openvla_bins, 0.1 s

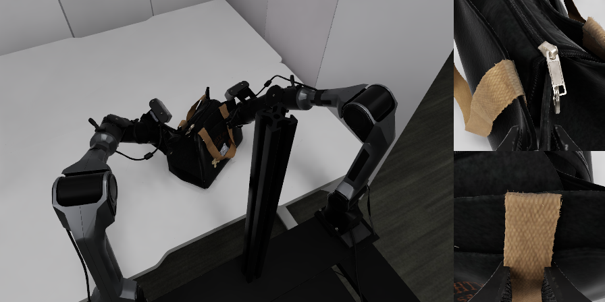R 8 -95 1067, -61 20 77, 62 -49 61, 18. L -154 -47 1005, 56 2 83, 56 73 -39, 16. Camera 937, 0 -61 -79

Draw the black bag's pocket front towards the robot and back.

128 128 128 128 127 128 0 128 128 128 128 128 128 0
